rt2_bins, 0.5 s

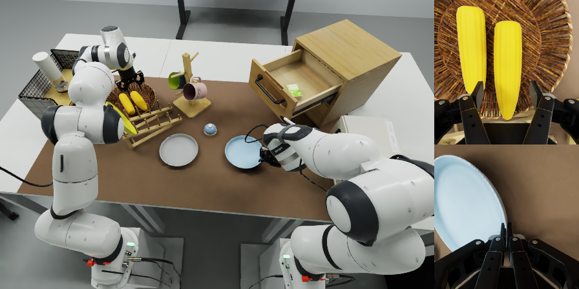R 408 -221 30, 21 44 -87, -42 -77 -49, 4. L 731 443 111, -2 -2 -100, 64 -77 0, 63. Camera -143 -47 998, 54 3 -84, 7 -100 0

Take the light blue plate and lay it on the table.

0 128 128 128 128 128 128 255 128 128 128 128 128 128 75
